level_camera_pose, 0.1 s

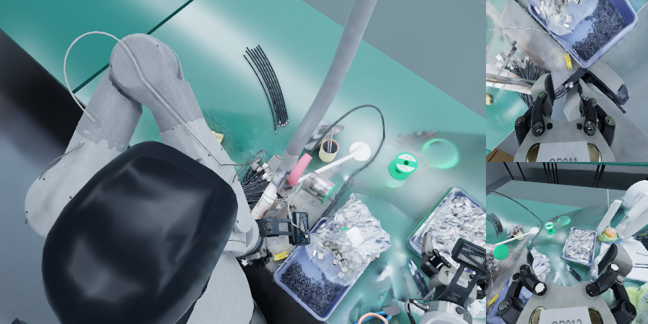R 424 832 204, 45 29 85, 88 1 -47, 126. L 61 977 239, 40 92 7, 6 5 -100, 44. Camera 1094, 0 91 42, 100 0 0
R606708301545529585588501453126 L515744310540592507506505400044

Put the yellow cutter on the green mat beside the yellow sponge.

L516752309545588515517508402045
